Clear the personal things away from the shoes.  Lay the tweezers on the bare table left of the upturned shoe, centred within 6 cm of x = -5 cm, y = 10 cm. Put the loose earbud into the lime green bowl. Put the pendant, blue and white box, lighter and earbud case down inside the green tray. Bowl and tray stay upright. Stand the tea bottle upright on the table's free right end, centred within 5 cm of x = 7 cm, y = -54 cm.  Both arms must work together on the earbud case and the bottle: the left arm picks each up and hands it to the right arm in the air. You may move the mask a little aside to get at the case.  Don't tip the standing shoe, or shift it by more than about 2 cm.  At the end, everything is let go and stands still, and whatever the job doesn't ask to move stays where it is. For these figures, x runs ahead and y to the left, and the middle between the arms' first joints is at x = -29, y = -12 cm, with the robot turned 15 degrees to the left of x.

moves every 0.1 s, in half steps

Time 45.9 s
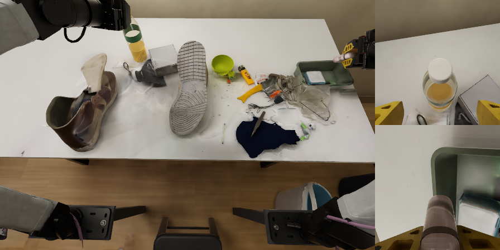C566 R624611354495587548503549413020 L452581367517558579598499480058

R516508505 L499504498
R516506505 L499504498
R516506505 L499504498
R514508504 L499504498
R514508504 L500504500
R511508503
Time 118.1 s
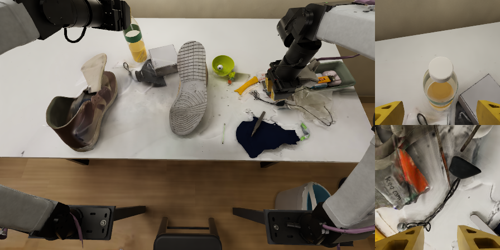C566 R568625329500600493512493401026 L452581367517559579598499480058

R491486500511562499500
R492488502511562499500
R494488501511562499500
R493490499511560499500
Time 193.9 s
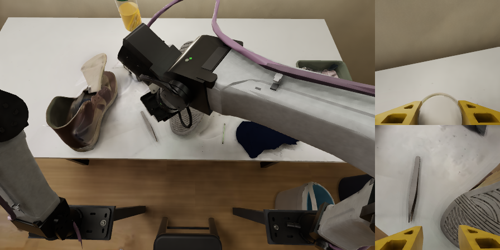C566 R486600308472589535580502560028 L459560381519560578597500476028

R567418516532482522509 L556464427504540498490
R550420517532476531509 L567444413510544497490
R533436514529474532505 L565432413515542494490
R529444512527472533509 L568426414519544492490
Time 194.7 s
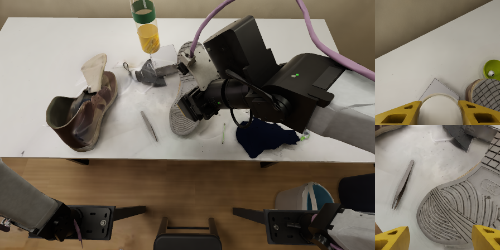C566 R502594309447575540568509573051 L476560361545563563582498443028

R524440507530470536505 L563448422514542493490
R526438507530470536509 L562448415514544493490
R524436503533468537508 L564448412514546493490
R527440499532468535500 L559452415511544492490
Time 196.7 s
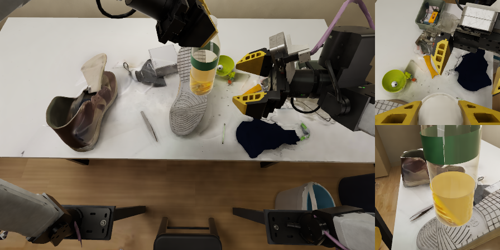C566 R526582312403518518520510598094 L511555319578561516521499402028

R516480487516490509500 L516480462501518493490
R517480489518492509500 L516480462499518494490
R516482487516492509500 L517480464499518494490
R514486488514492506500 L516480467501516493490
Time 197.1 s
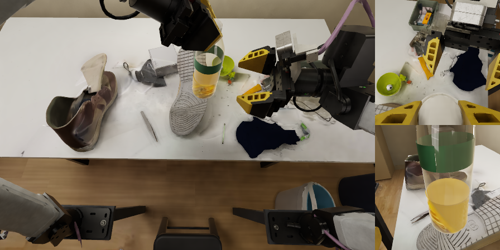C566 R527580312402514516517507598094 L513555316578561512516499401028

R510488490512494505500 L512482471501514493490
R508488489511496503500 L507482476501512493490
R507486492511498503500 L504482478499510494490
R507486492511498503500 L504482478498510492490
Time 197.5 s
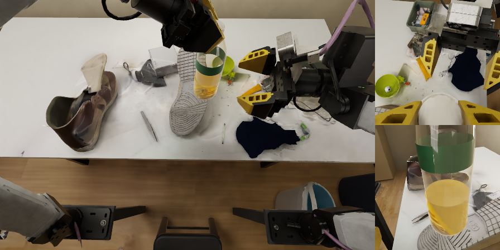C566 R527580311402513514515506599094 L514555316578561512515499401028

R507488492510498502500 L505482479498510492490
R509490491508498502500 L505482479500510491490
R509490491508498502500 L505482479501510493490
R509490491508498502500 L503482480501510493490
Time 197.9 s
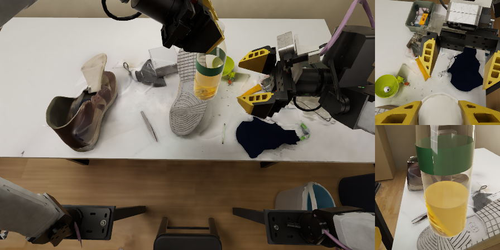C566 R527580311402512514515506599094 L514555315578561511515499401028

R509490491508500502500 L504482482501510493490
R508490494507500501500 L506482481501510493490
R508490494507500501500 L503482480499508494490
R510490493507500501500 L505482479499508494490
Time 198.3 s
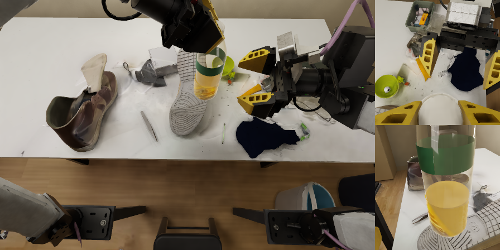C566 R527580311402512514515506599094 L514555315578561511515499401028

R508490494508500502500 L505482479499508494490
R508490494508500502500 L504482482500508491490
R508490494508500502500 L504482482500508491490
R510492493507500501500 L506482481500508491490
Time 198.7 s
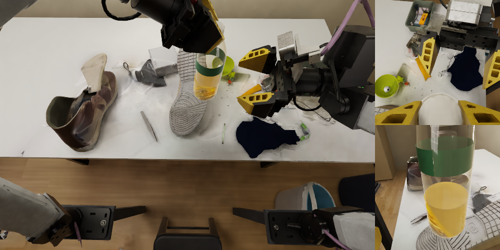C566 R527580311402512514515505599094 L514555315578561511515499401028

R509492491 L506482481500508491490
R509492491 L506482481500508491490
R510492493505500502500 L504482482500508491490
R508490494507500501500 L506482481500508491490
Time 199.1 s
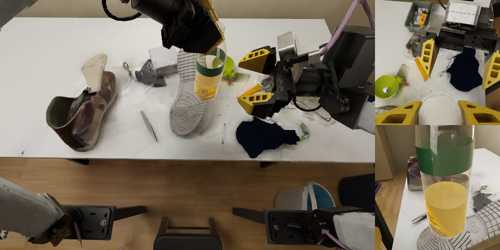C566 R527580311402512514515506599094 L514555315579561510514499401028

R508490494507500501500 L504482482501508493490
R508490494507500501500 L503482485501506493490
R508490494508500502500 L503482485502506495490
R508490494508500502500 L501484486502506495490
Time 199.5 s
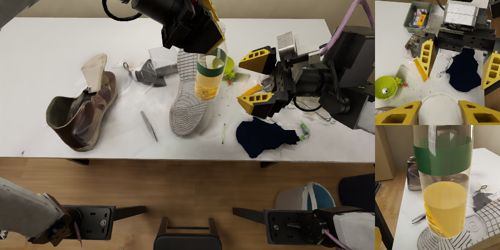C566 R527580311402512514515506599094 L514555315579561510514498401028

R507490492508500502500 L501484486502506495490
R507490492507498501500 L501484486502506495490
R507490492505498502500 L503482485502506495490
R507490492 L503484485502506495490
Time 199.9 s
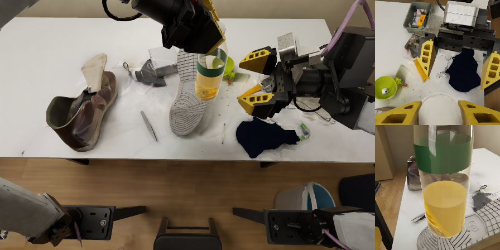C566 R528580311402512514515505599094 L514555315579561510513498401028

R505488493507500501500 L501484486502506495490
R505488493507500501500 L501484488502506495490
R505488493507500501500 L501484488502506495490
R505488493507500501500 L501484488502504495490
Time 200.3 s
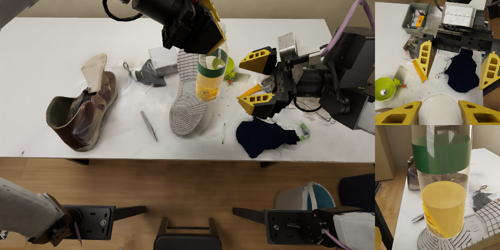C566 R528580311402512514515506599094 L514555314579560509512498401028

R505488493507500501500 L499486489
R505488493507500501500 L499486489
R476486497507500501500 L499486489
R446486501 L499484489
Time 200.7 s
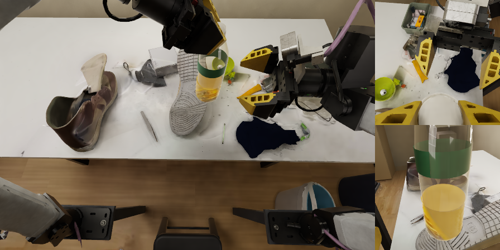C566 R527579311402512514515503599094 L514555314579560509512498401028

R448492505 L499484489
R446496513 L500484491
R454504524498506501500 L500484491
R452508530496508500500 L500484491
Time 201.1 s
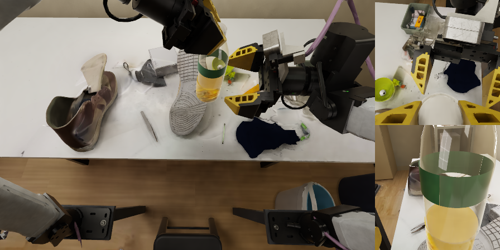C566 R519579311401511512512501599094 L515555314579560508512498401028

R460504523496506500500 L498484492
R467496524500506500500 L500484491
R472490524503506501500 L498486492
R469492523503506501500 L498486492
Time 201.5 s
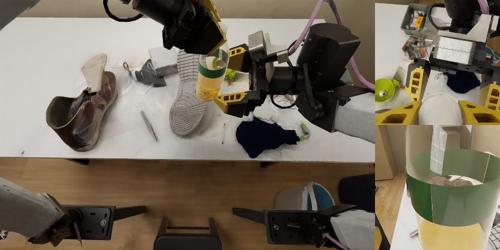C566 R514580312402512512513503599094 L515555314580560508512498401028

R474494519 L498486492
R476494519 L498486492
R476492519 L498486492
R478492518 L498486492
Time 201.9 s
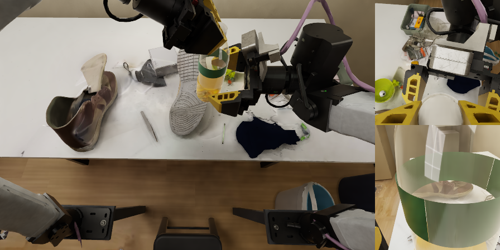C566 R512580313402513513514503599094 L515555314580560508512498401028

R485496519 L498486492
R491500521 L498488492
R492500520 L499490494
R493498517 L498494496
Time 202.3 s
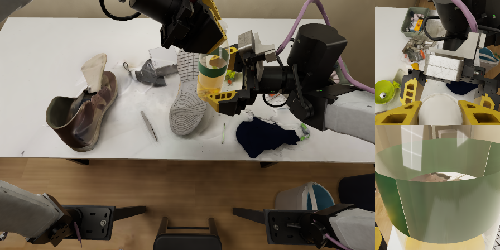C566 R511581313402513513514503599094 L514553313581559508511498401028

R492494515
R494492514
R494492514
R494494514
R494494514
R494494514
R494494514
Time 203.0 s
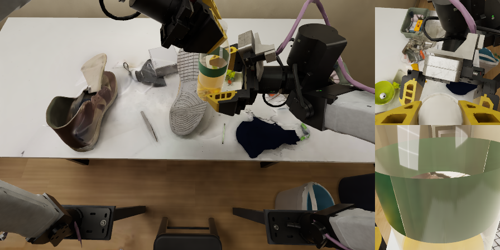C566 R511581314402513513514503599094 L514553313581558508511498401028

R494494514
R495494512
R495496507
R496498502
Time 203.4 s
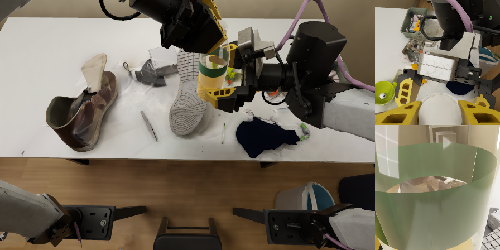C566 R511580315402512515515502599094 L514553313581558508511499401028

R496498500
hold
R496500500
hold
R496500500
R496500497
R496498497
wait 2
R496494493
R493490488
R493490488
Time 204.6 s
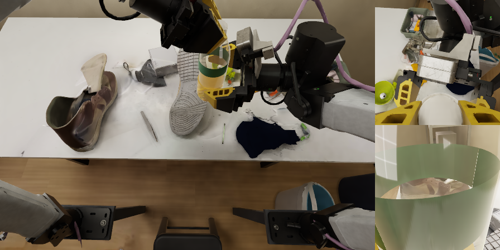C566 R510580315402512515515502599094 L514553313581558508511499401028

R497490490
R503490494
R506490494
R506492494501500502495
R504492495501500502495
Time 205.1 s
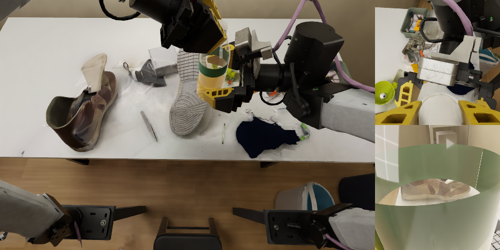C566 R509580315402512515515503599091 L514553313581558508511499401028

R503490494501498502490
R503492494503498501490
R503492494503498501490
R503492494503498501490
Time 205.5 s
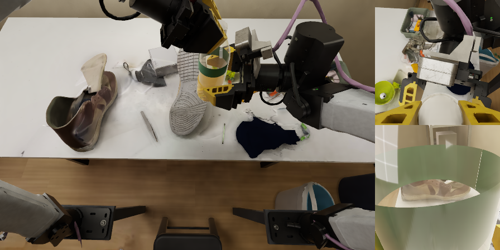C566 R509580315402512515515503599079 L514553313581558508511499401028

R503492494503498501490
R503492494503498501490
R503492494503498501490
R503492494503498501490
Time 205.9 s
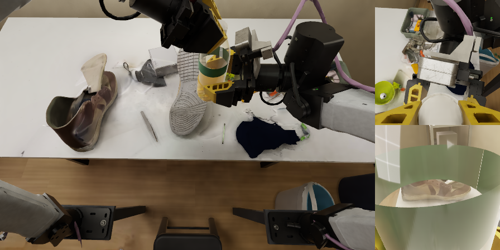C566 R509580315402512514515503599062 L514553313581558508511499401028

R503492494503500501490
R503494496502500499490
R504498498500502500490
R502498499500502500495
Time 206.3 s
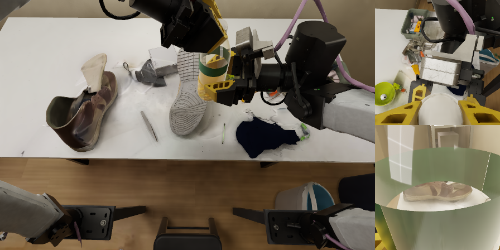C566 R509579314402512514514503599056 L515553313581558508511499401028

R502498499500502500495
R502498499502502499495
R502498499502502499505
hold
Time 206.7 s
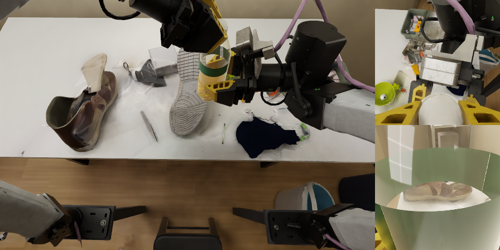C566 R510579314402512514514503599056 L515553313581558508510499401028

hold
hold
hold
hold
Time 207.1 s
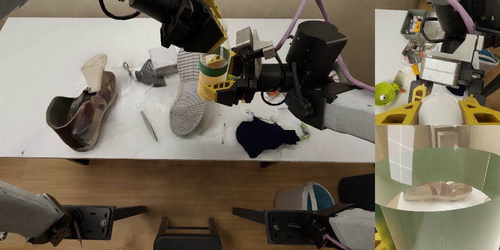C566 R510579314402512514514503599056 L515552313581558508510499401028

L500504500
L500504500
L499504503
L499504503
L499504503
L501504502
L499504503499500503532
L499504503499500503533
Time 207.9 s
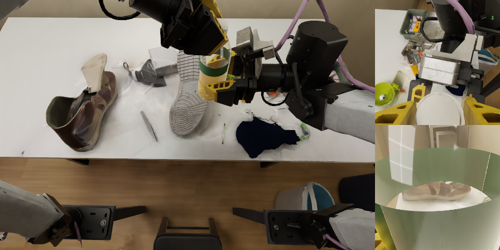C566 R510579314402512515516503599056 L514553313581558507510498401048

L499504503499498503522
hold
L503500505
L501500506
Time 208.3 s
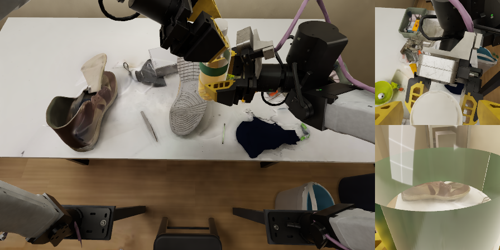C566 R510579314402512515516503599056 L514553312581558507510498401059

R529502503501506502500 L484488504
R559504509499516503500 L467476502
R584504514498524501500 L452462498
R567498512501520502500 L458464497
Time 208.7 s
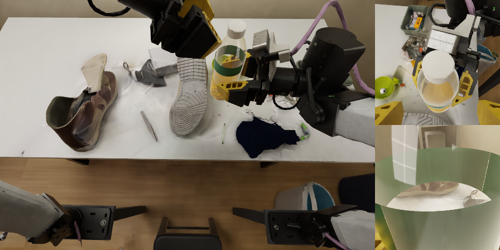C566 R519580316404512525525502597056 L510550313580559508512497401059

R564496509501518502500 L455466492
R567504507498520501500 L452474487502500499500
R583508511496524502500 L444476489502498499500
R565504511498518501500 L455480492
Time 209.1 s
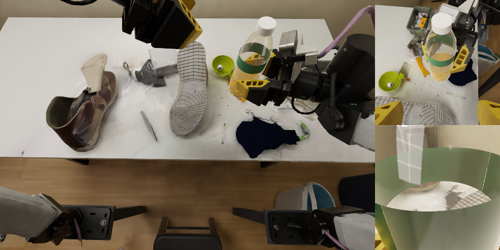C566 R529581317407512536536501593056 L503546312581558510514498401059

R561504508498518501500 L453494489500490500500
R566506508498518501500 L450510490496482502500
R583510508496524502500 L437516497496474502500
R565508507496518502500 L452502507503476501500
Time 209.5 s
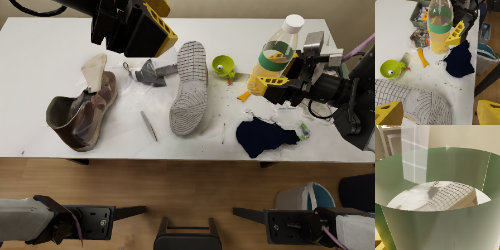C566 R543581320414511550550501587056 L493545308579559516521497402059

R562508501496516502500 L453500514504472500500
R564510498498518501500 L449506516503468501500
R581512495498522501500 L434518517501462502500
R560510498498516501500 L451510519501470502500
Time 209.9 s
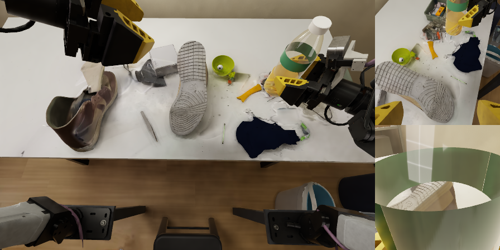C566 R555582320421511561561502579056 L484546307576559527534498406059

R556512495498516501500 L475502520503482501500
R562516490498518501500 L494502523503490501500
R578520486498522501500 L500510525501492502500
R558512490500516500500 L499510523501494502500
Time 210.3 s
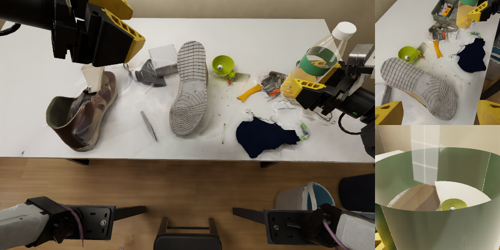C566 R566584319430511570571503570056 L483545307576558530538499407059

R553514485500514500500 L499510523499494503500
R558516481500516500500 L500510521499494503500
R575522476500522500500 L500510521499494503500
R554516483500516500500 L500510521499494503500
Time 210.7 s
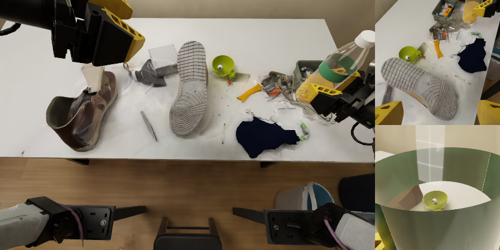C566 R577587317440512579580503561056 L482545307576558530538499408059

R550518478500514500500 L500510521
R556518473500514500500 L500510521
R573524466500520500500 L500510521
R554520474500514500500 L501510520
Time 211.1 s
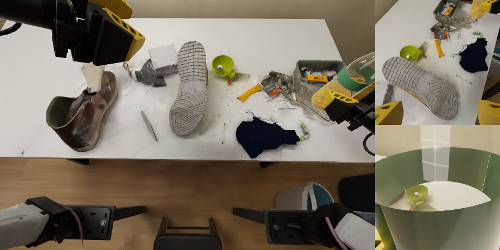C566 R589589313450512586587502550056 L482545308575558531539499408059

R547524473499514503500 L501508515
R552524470499514503500 L500504509
R567528464499520503500 L500500504
R552522475498514501500 L500500504
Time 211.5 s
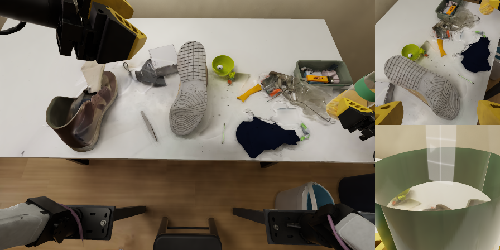C566 R599592308462511592592501538056 L482546309574559532540499408059

R548528475497512504500
R553532472498514505500
R569538463497520506500
R550530471498514505500
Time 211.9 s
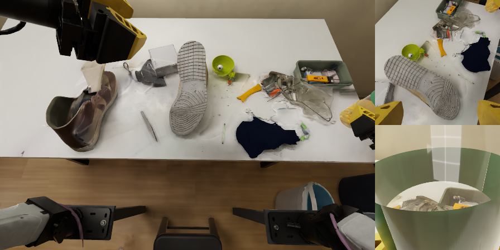C566 R610595304474512596596501526056 L482546309574559532540499408059

R548526475499514503500
R551530473500514504500
R568536466500520504500
R560548468500520504500
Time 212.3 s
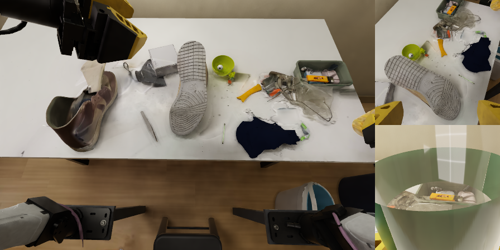C566 R619599300484512598599502516056 L482546310574559532540499408059

R546552476501514502500
R526554484
R518552491
R506548494
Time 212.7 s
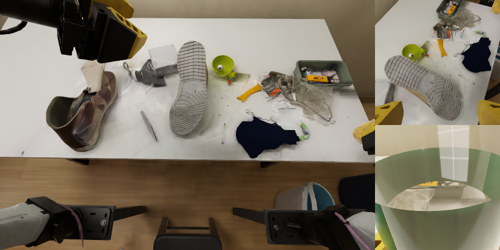C566 R626608297492513599600503508056 L482546310574559532540499408059

R498546496
R494540497
R494524497
R494520497
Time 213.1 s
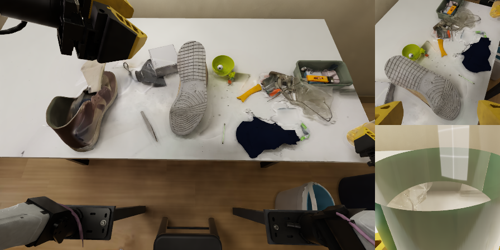C566 R626613297492512599600502508056 L482546310574559532540499408059

R494520497
R494528497500496504500
R491530496501496506500
R491528496501496506500
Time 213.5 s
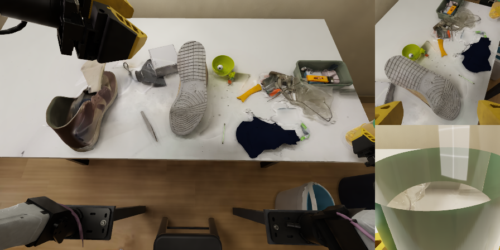C566 R626615297492512599600500508056 L482546310574559532540499408059

R491528496501496506500
R491522496499496507500
R491516496499496507500
R491512496500496509500
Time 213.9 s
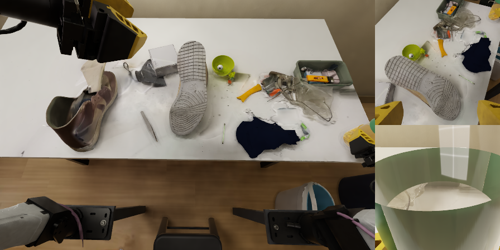C566 R626617297492512599600499508056 L482546310574559532540499408059

R491512496500496509500
R491514496500496509500
R491516496498496510500
R490516494499496512500
